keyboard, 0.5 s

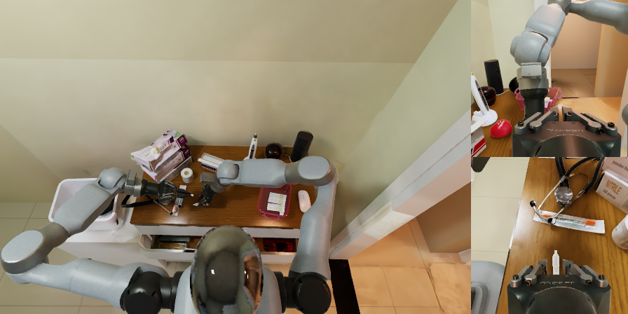R -159 1141 512, -50 87 -3, -6 0 100, 26. L -174 961 465, 96 26 -5, -5 1 -100, 8. Camera 1179, 1 83 56, 100 -1 0

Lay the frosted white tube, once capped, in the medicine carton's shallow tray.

R> a2 f9 w2 x1 L> x8
